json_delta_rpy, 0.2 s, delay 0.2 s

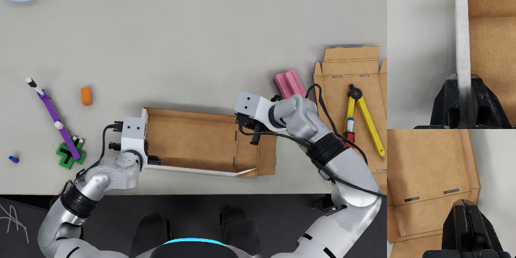R 329 -108 72, 10 46 -88, 96 -26 -3, 0. L 293 135 28, 58 -5 -82, -7 -100 1, 9. Camera 60 6 938, 28 1 -96, 3 -100 0

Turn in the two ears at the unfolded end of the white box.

{"right": {"position": {"x": 5.0, "y": -3.3, "z": -0.4}, "rotation": {"roll": -0.6, "pitch": 0.2, "yaw": -0.3}}, "left": {"grip": 0.00}}
